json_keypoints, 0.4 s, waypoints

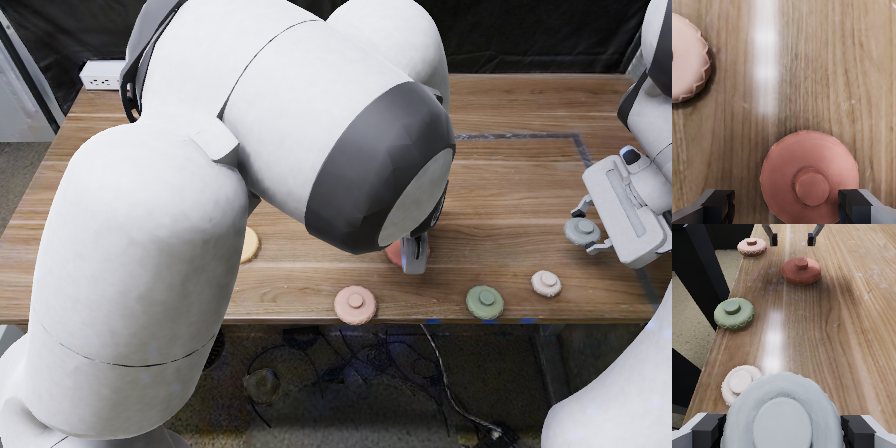R 411 -398 105, 0 57 -82, 100 0 0, 62. L 424 -85 66, 0 -3 -100, 100 -2 0, 58. Camera -98 54 781, 62 -1 -79, -2 -100 0
{"right": {"points": [411.3, -466.1, 203.6, 370.6, -397.5, 105.1, 452.2, -397.5, 105.2]}, "left": {"points": [423.1, -81.8, 185.6, 462.7, -86.1, 65.9, 384.4, -84.7, 65.5]}}

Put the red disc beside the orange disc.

{"right": {"points": [411.1, -466.2, 203.7, 391.2, -397.6, 105.1, 431.6, -397.6, 105.3]}, "left": {"points": [443.8, -97.4, 186.0, 483.0, -98.0, 66.1, 405.3, -97.8, 65.9]}}
